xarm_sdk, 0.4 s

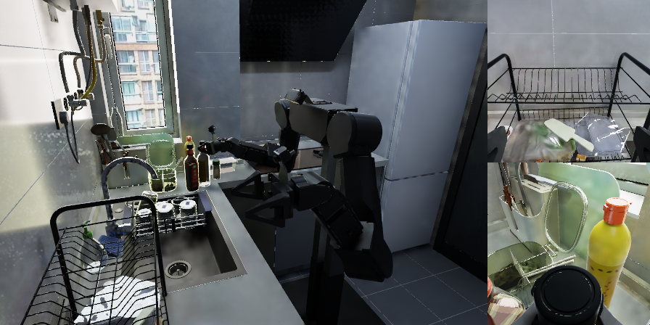R 453 -534 208, 76 -62 -22, -63 -77 0, 29. L 521 383 366, 100 0 -4, 0 -100 0, 99. Base. Camera 686 894 649, -29 -89 -34, -95 31 0
right.set_servo_cartesian([452.7, -534.1, 207.7, 179.6, -77.6, -38.9])
right.set_gripper_position(249)
left.set_servo_cartesian([521.0, 383.3, 366.2, 176.7, -87.7, 3.4])
left.set_gripper_position(844)
base.move(0.0, 0.0, 0.0)

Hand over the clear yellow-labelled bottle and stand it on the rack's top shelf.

right.set_servo_cartesian([449.7, -530.9, 219.0, 179.4, -77.3, -38.6])
right.set_gripper_position(0)
left.set_servo_cartesian([521.0, 378.7, 367.8, 181.4, -88.2, -2.6])
left.set_gripper_position(843)
base.move(-0.1, 0.0, 0.0)
